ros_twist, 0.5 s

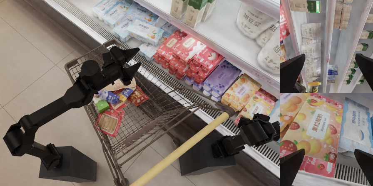R 127 -651 173, 50 -54 -68, -52 -81 26, 85. L 293 -17 593, 53 -85 6, 0 7 100, 86. Camera -151 3 1206, 44 -3 -90, -6 -100 0

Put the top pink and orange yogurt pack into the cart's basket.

right_twist: {linear: {x: -0.036, y: 0.006, z: 0.007}, angular: {x: -0.06, y: 0.19, z: 0.13}}
right_gripper: {position: 0.086}
left_twist: {linear: {x: 0.000, y: 0.000, z: 0.000}, angular: {x: 0.00, y: 0.00, z: 0.00}}
left_gripper: {position: 0.086}
